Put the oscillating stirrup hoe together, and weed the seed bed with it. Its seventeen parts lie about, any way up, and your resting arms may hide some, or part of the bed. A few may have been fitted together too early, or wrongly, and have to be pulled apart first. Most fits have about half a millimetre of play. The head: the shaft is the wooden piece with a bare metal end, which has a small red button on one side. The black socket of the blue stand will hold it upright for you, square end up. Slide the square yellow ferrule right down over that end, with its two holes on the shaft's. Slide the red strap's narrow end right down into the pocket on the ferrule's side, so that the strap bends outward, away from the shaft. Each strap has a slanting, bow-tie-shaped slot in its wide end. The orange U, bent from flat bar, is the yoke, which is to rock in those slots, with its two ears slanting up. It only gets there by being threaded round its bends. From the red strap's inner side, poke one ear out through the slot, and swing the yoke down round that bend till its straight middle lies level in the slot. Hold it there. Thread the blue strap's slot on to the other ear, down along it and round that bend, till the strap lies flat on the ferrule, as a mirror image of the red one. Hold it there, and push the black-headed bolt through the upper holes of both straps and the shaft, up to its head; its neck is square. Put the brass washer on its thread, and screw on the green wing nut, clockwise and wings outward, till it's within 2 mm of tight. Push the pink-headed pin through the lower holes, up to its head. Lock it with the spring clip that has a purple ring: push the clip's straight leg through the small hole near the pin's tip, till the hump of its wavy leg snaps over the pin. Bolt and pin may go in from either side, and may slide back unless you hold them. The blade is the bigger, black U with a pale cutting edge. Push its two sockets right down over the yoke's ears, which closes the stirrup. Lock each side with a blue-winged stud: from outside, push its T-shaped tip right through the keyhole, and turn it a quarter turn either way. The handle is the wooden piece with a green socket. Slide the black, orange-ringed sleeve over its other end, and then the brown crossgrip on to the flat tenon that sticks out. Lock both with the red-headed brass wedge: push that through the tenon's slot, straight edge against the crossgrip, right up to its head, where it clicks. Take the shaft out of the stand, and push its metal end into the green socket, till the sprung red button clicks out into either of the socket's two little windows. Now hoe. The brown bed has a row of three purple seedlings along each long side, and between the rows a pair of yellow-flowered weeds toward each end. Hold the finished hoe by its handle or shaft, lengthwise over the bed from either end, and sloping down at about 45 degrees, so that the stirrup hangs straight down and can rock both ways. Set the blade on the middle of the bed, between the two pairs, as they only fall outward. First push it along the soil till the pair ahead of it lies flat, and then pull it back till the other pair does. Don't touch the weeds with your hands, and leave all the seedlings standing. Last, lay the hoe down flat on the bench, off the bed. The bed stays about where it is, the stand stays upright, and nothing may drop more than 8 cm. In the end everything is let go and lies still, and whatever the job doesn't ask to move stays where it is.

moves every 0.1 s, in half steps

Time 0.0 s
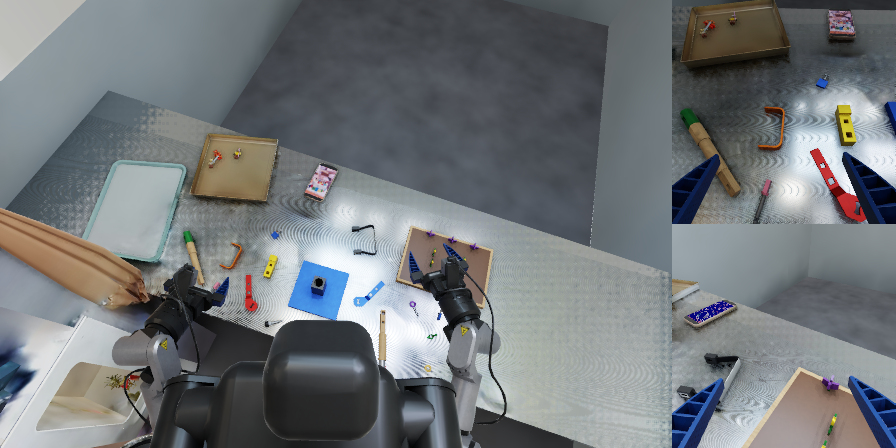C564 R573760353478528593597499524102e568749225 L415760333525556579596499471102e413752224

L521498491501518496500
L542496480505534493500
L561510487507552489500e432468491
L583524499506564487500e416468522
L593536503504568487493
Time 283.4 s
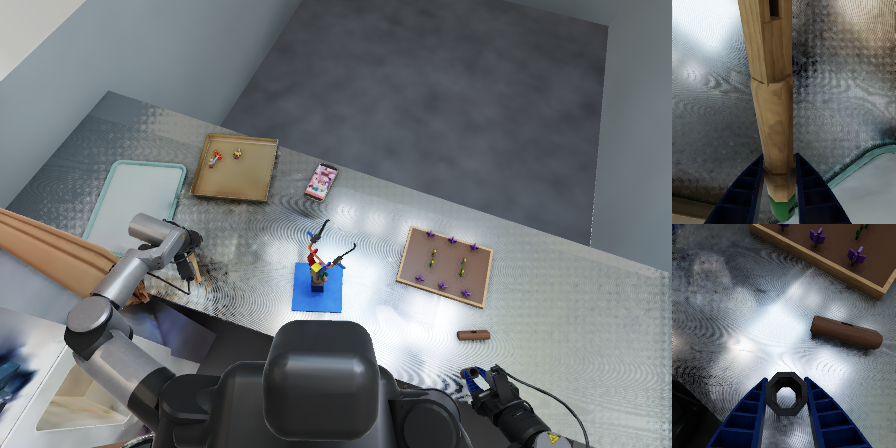C564 R598777269477571567594499534030e576691180 L386787364490597521409500458024e382701287

L564460465485486492490
L582464452480484489490
L589470445478484487490
L589474445478482489490
L591478445478482489490
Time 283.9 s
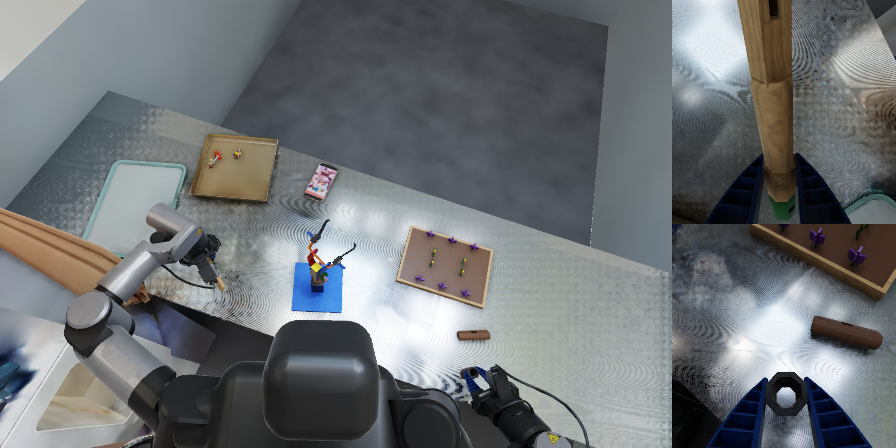C564 R598777269477571567594499533030e576691180 L407780349498600500418498443024e383698290

L591480445480484487490e513478518
L591482445478482487490e515474518
L583482444478482489490
L587484441478484489490
L588486439476484489490
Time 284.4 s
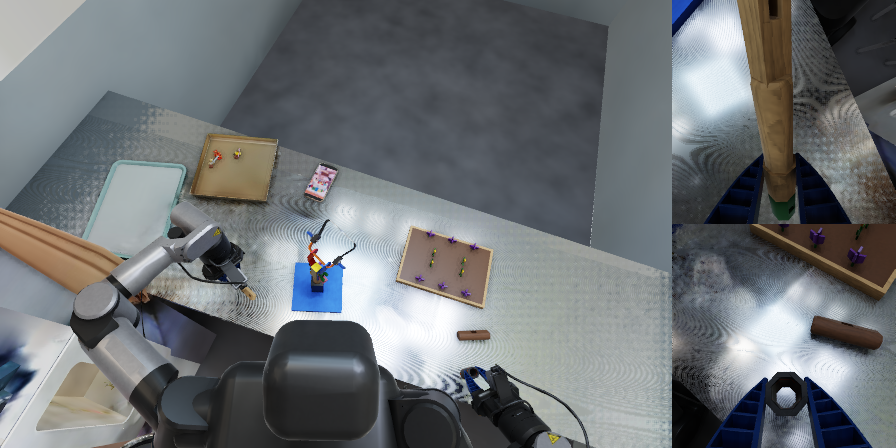C564 R598777269477571567594499533030e576691180 L430775333511597480430493429024e387696294

L591486441478482487490e517488518
L591488441478482487490e516484516
L585488442479482491490
L589490441478484489490
L588492439478484487490
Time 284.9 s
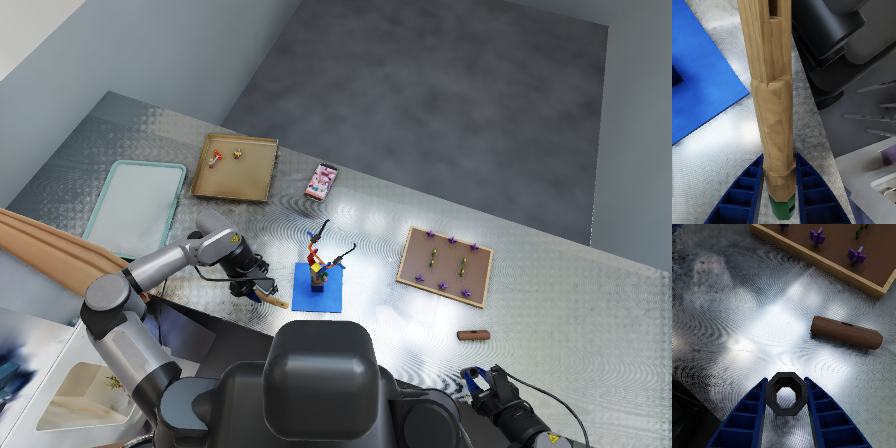C564 R598777269477571567594499533030e576691180 L453772318526589464442484420024e391696297

L588494437478482487490e514502512
L590496437478482487490e516500512
L586496438478484489490
L586500436478484489490
L586504434478484489490
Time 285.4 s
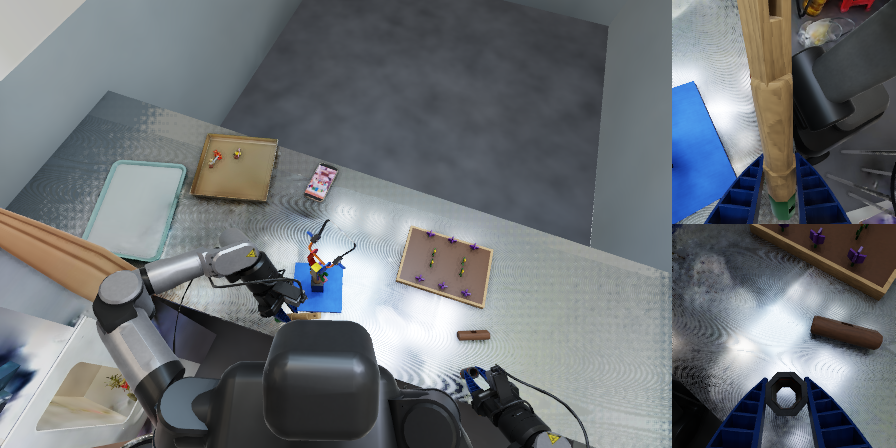C564 R598777269477571567594499533030e576691180 L477771302543577453455473415024e394699300

L569510444483488492490
L551514457489492495490
L525510478495498497490
L507504491
hold
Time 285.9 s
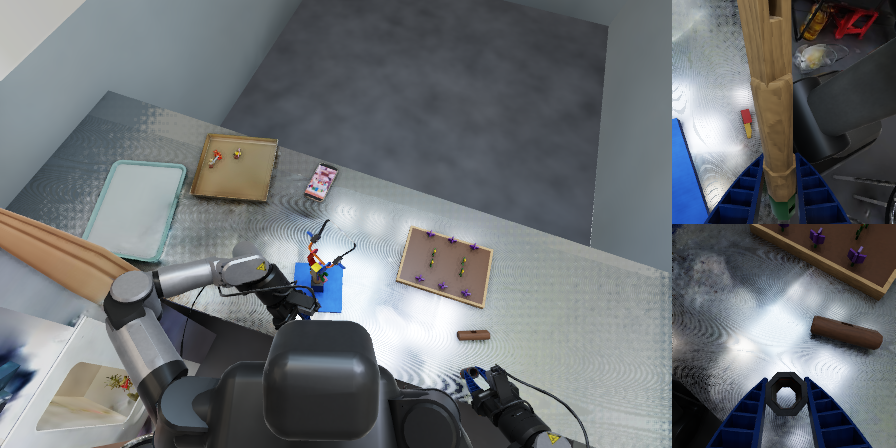C564 R598777269477571567594499533030e576691180 L485773295548572450458469415024e396703300

hold
hold
R483476506505492503490
R465454513507482507490
R444440522509470509490
R427434526514460512490
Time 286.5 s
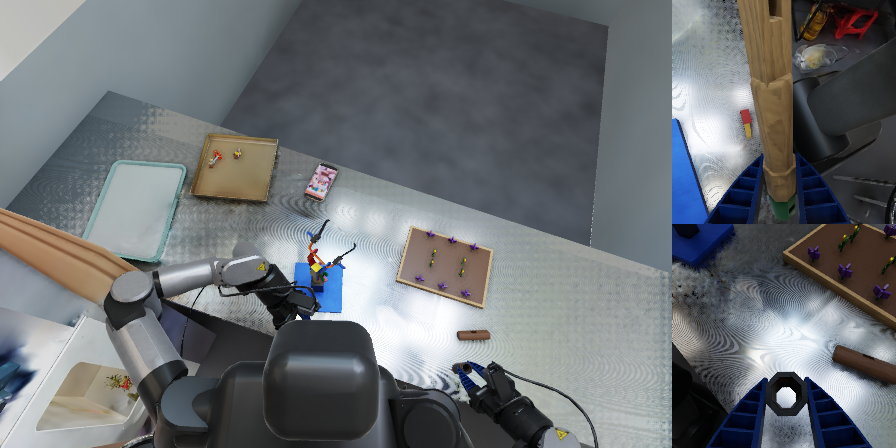C564 R588767272461565565587503549030e578690181 L485773295548572450458469415024e396703300

R417436530516456514490
R416438534516456514490
R412440534516454516490
R412442532518454516490e548530538
R410446533518454516490e551532545
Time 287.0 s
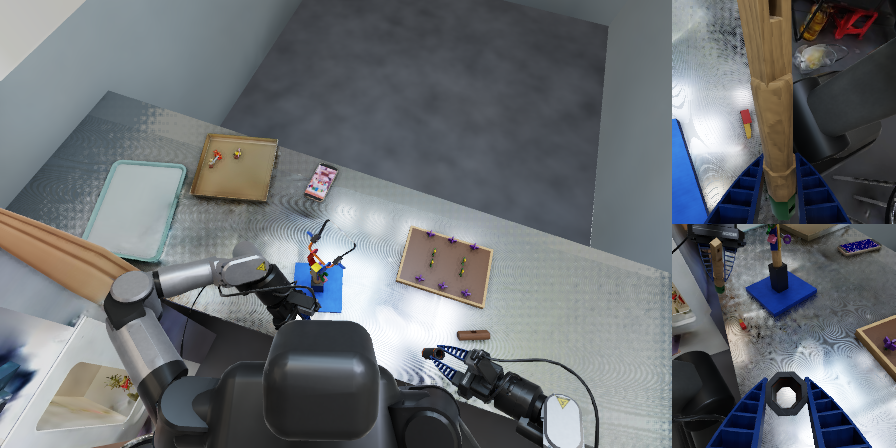C564 R565751279428548551560505580030e589694189 L485773295548572450458469415024e396703300

R408446535518454516490
R406448533518452516490
R405448531518452516490
R403450532518452516490
R403452530519452518490
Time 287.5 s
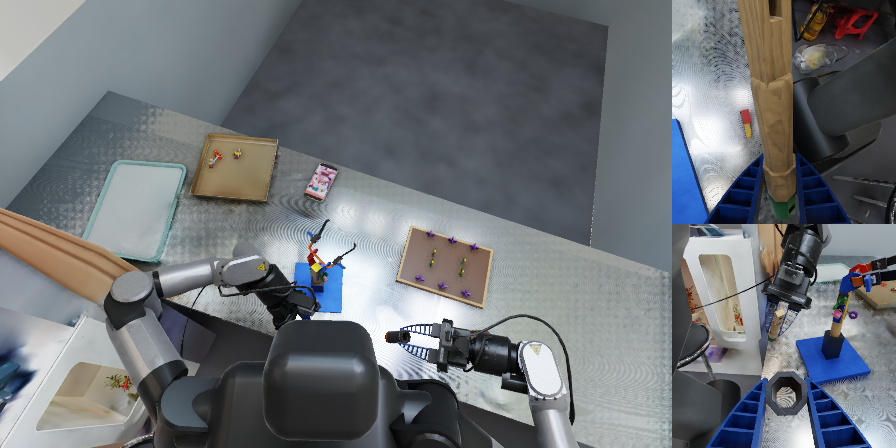C564 R541737287407529521521498598030e603701209 L485773295548572450458469415024e396703300

R403454530519452518490e557518631
R403458532518452516490e544516645
R405470529516456514490
R407476529516458514490
R426502520511474509490
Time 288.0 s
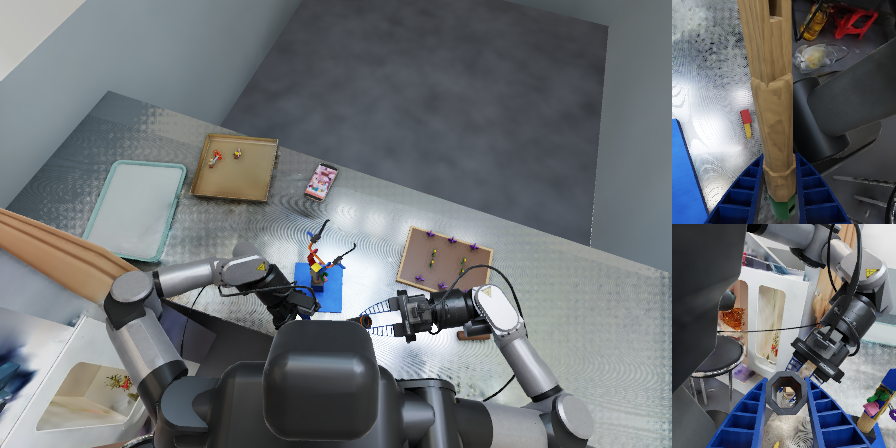C564 R517730294402516487485485598030e610709241 L485773295548572450458469415024e396703300

R445524512506488503490
R472520504
R490504501
hold
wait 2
R496506503
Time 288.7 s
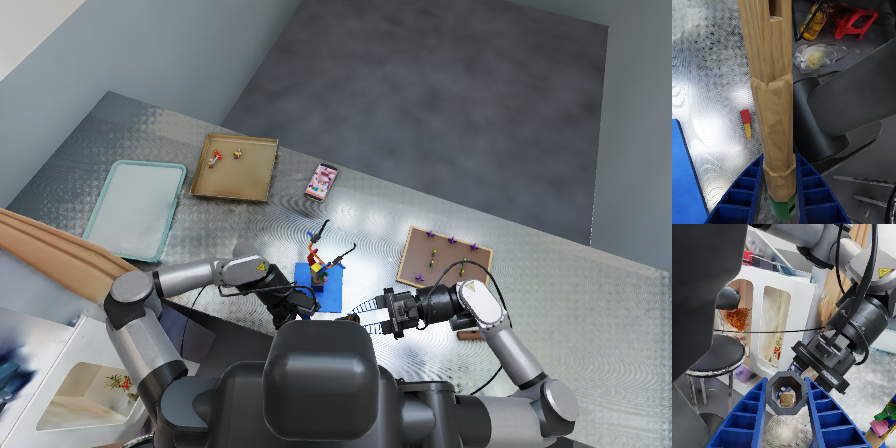C564 R512733295402515484481483597030e608714247 L485773295548572450458469415024e396703300

R494510503500500502490
R492510501
R492510501500500502490
R494508501
R496504503
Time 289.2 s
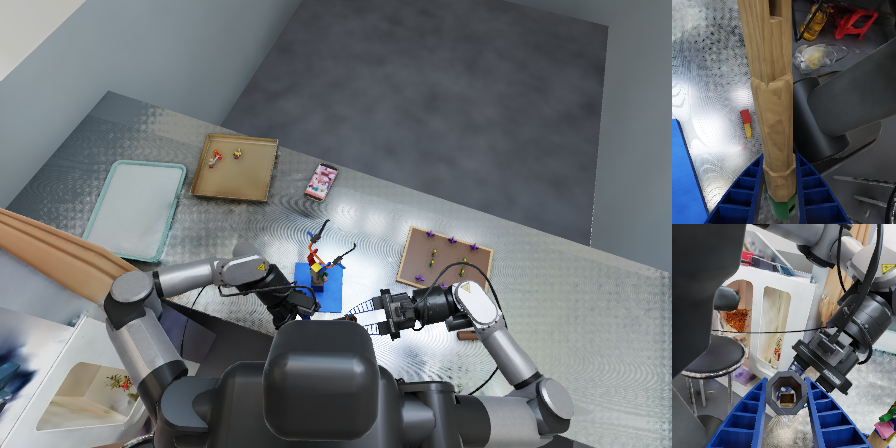C564 R510735295402514484481483597030e607716247 L485773295548572450458469415024e396703300

hold
hold
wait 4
R490514501
R482526500
R480524499
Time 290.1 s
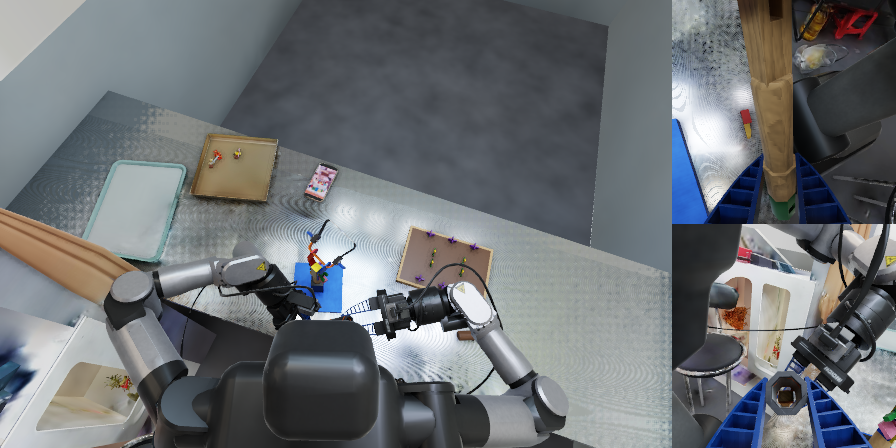C564 R508739295402514484482483597030e606718248 L485773295548572450458469415024e396703300

R488512500
R492510501
R490512501
R490512499
R492510499
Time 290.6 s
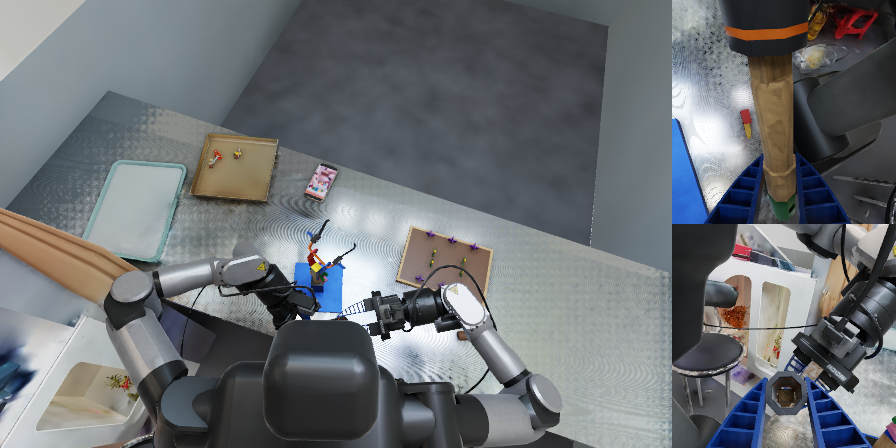C564 R505742295402514484482483597030e605721249 L485773295548572450458469415024e396703300

R492510501
R492510501
R492510499
R496506499
hold
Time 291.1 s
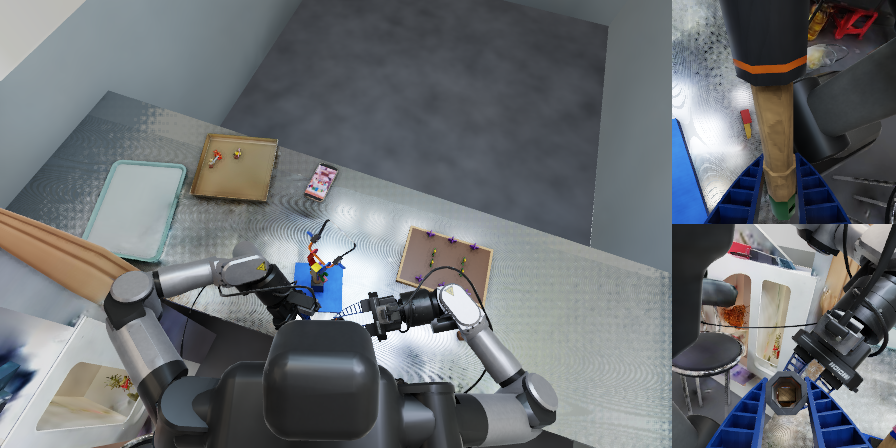C564 R504744295402514484482483597030e604723249 L485773295548572450458469415024e396703300

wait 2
R496504501
R492508501
R494506501
R494506501
R492508501498498500490
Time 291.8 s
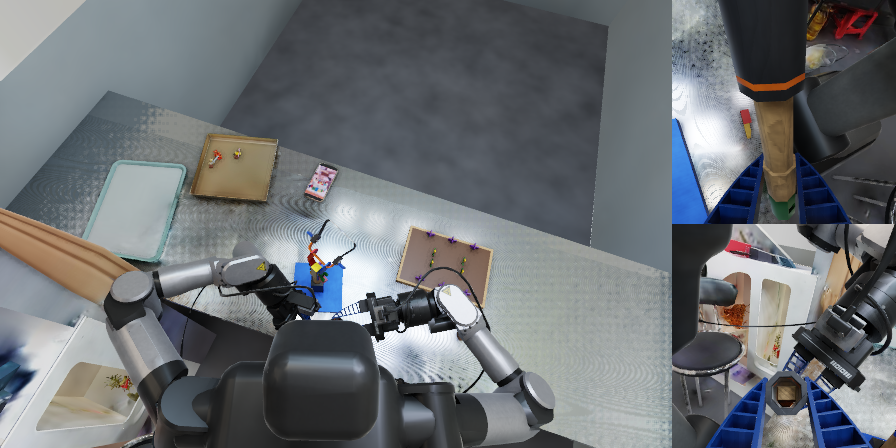C564 R502746295402514483481483597030e603724250 L485773295548572450458469415024e396703300

R496504501
hold
hold
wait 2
R488514500
R476530499500502498490
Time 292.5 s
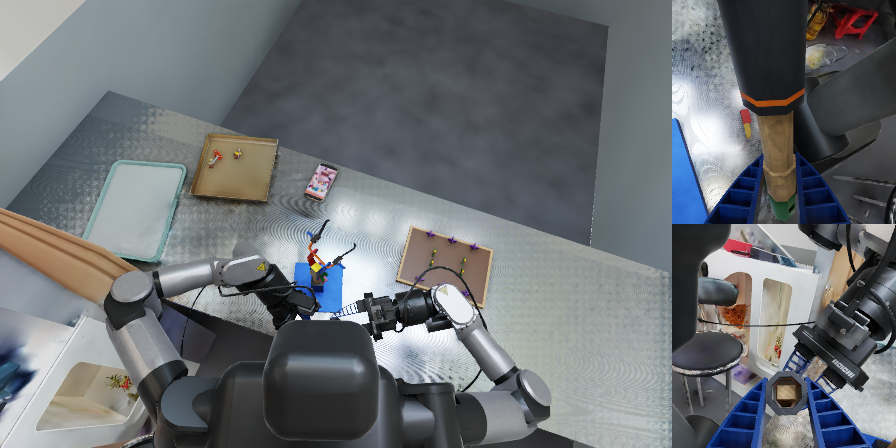C564 R500748295402514483481484597030e602725251 L485773295548572450458469415024e396703300

R482522500
R486518500
R482522500
R482522500502500500490
R490512499
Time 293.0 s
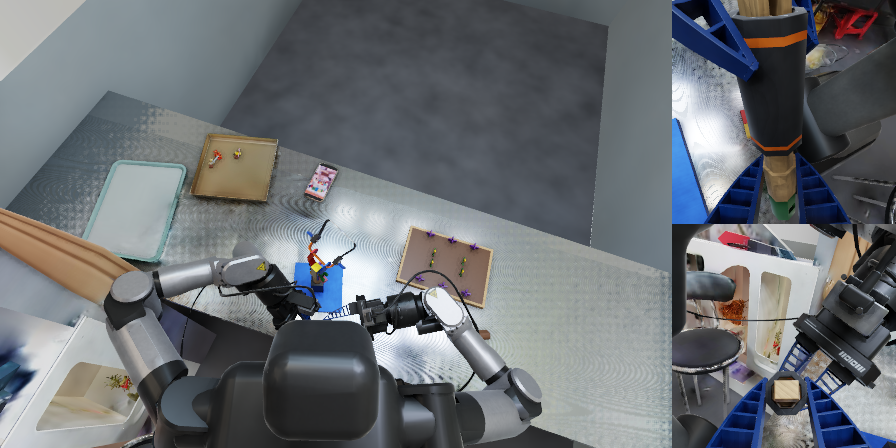C564 R496753295402515484481483597030e599729251 L485773295548572450458469415024e396703300

R492510501
R490512501
R490512501
R490510501
R492510501
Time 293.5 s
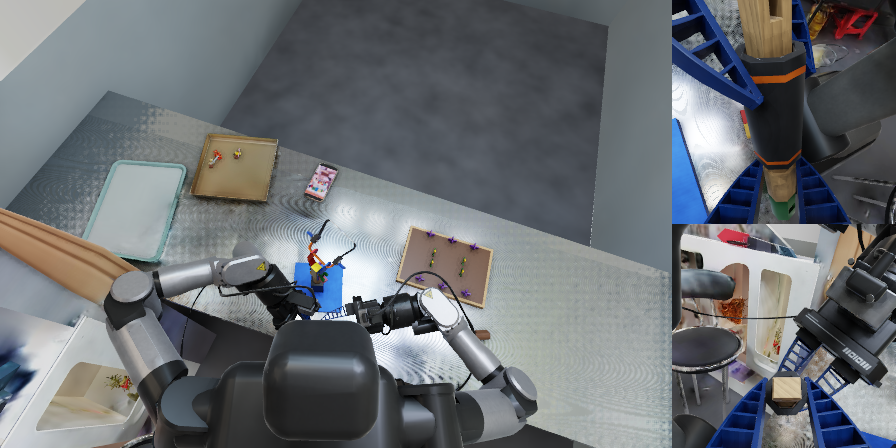C564 R494756295402515484481483597030e598730252 L485773295548572450458469415024e396703300

R492510501502500498490
R492508501
R496504501
hold
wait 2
R496504501
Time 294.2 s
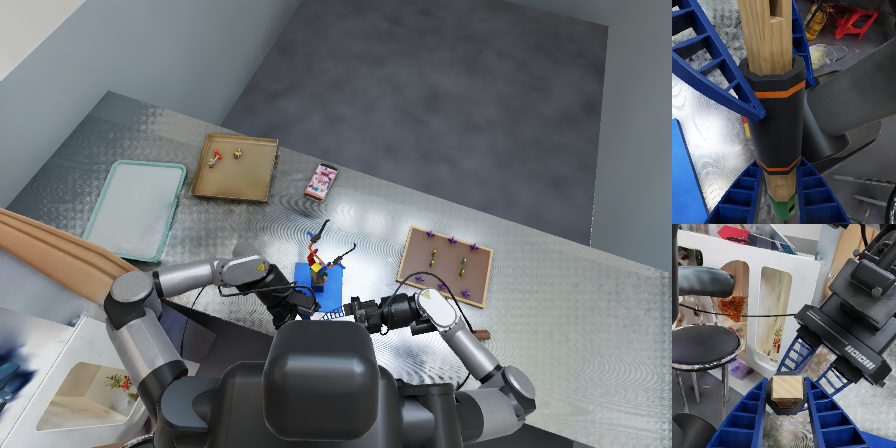C564 R493757295403516484481483597030e597731252 L485773295548572450458469415024e396703300

R496506501
R494508501
R494508501
R496504501
hold
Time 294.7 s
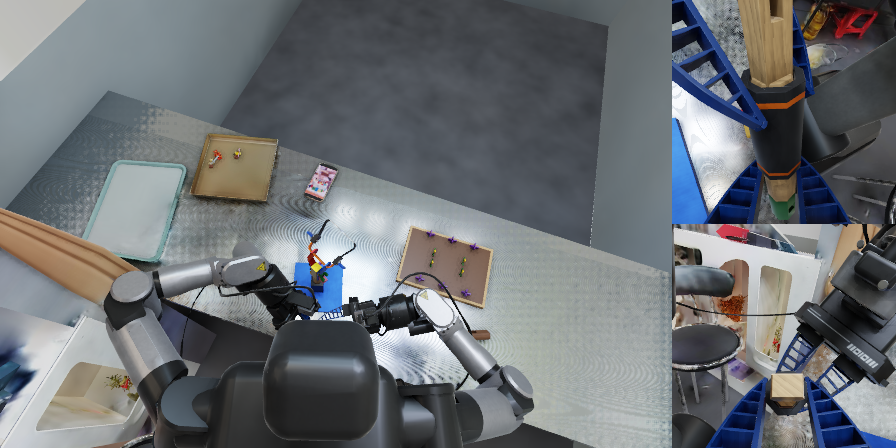C564 R492758295403516484481483597030e596732253 L485773295548572450458469415024e396703300

hold
hold
R500502500500500500514
R500502500500500500510
R500502500500500500507
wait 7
R504498501
R510498503
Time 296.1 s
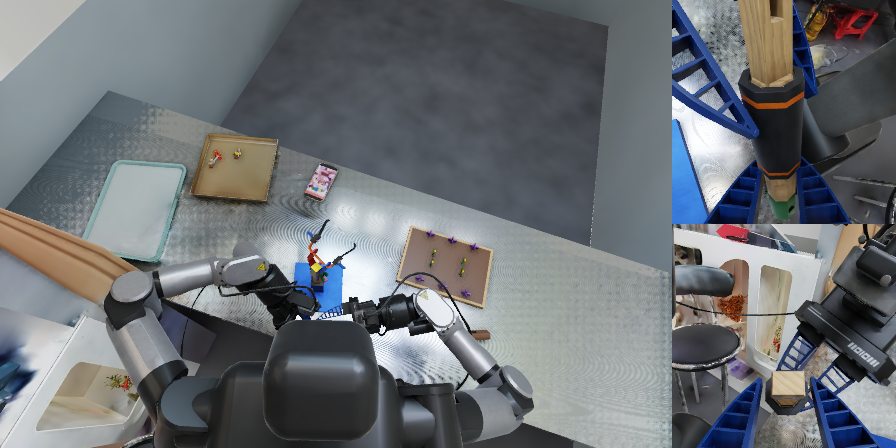C564 R493758295403516483481483597039e597731253 L485773295548572450458469415024e396703300

R525496505
R535494507
R537496507
R537496507
R523498503
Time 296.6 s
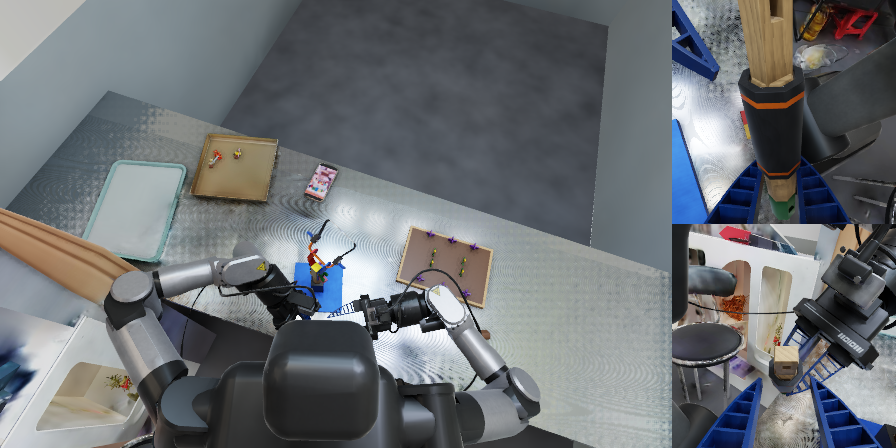C564 R500757297403516483481483597039e599729252 L485773295548572450458469415024e396703300

R508500501
hold
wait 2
R531498504500500498500
R562496508499502494500
R594508509500506482500
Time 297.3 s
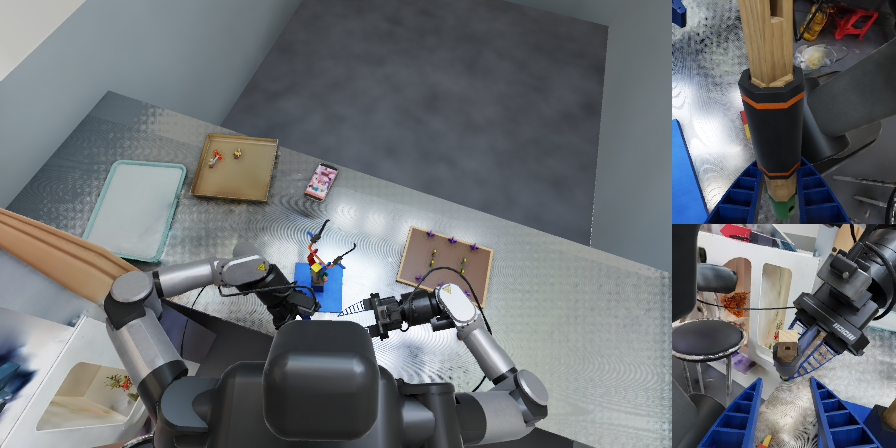C564 R509757297403519484481484597039e602724250 L485773295548572450458469415024e396703300

R612516505498506474500
R618520504500506470500
R617522502500508470500
R617524500500508468505
R617526498498508468505e527416490
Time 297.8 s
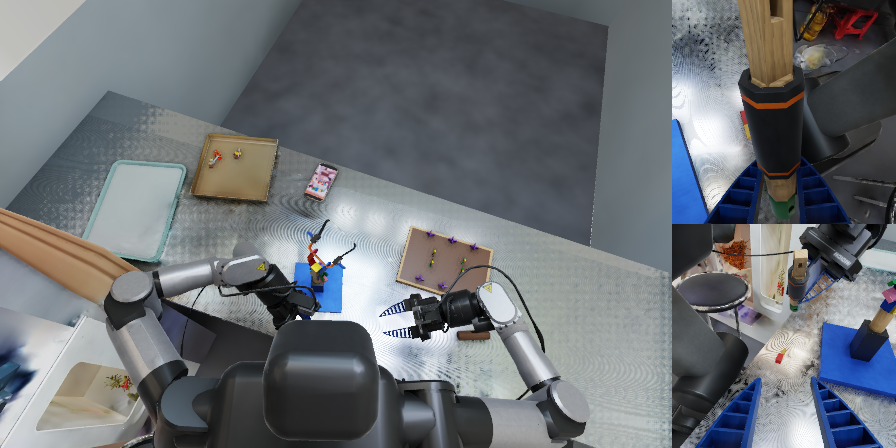C564 R539762298411544490483489598042e611707245 L485773295548572450458469415024e396703300

R617526498500508468507e522416495
R619530498497508464505
R617528498497508466507
R617528498499506466505
R619530496499508466506
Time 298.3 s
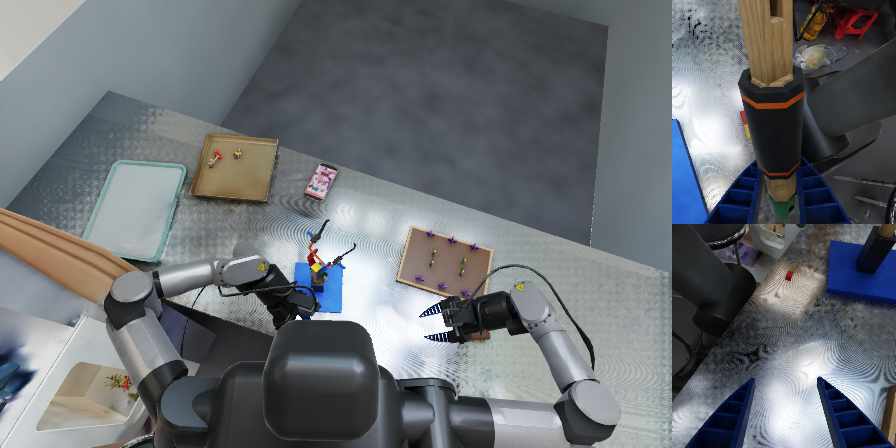C564 R569769297427569494487494599052e614690243 L485773295548572450458469415024e396703300

R617528498499508466500
R617530496497508464507
R617530498499508466505e499460508
R617534496499508466500
R616536492497508464500
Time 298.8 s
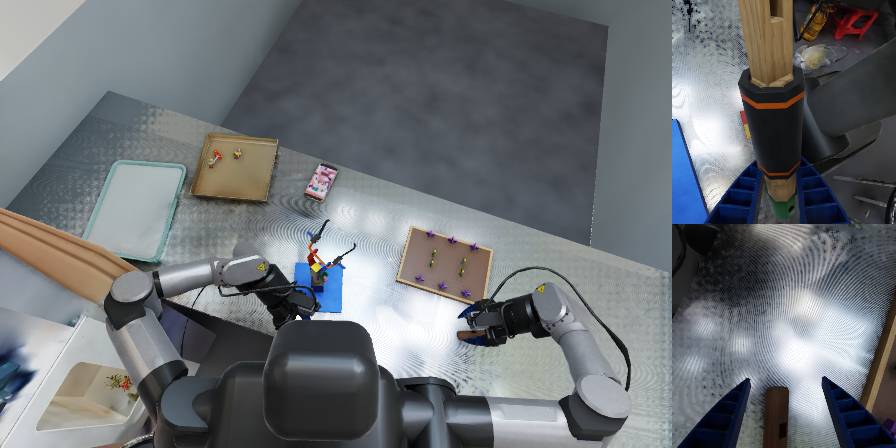C564 R599777297452588498492498600058e614681244 L485773295548572450458469415024e396703300

R612540494499508466500
R611542497499508466500
R578542497498508474500
R549540501500506484500
R523524503501502494500
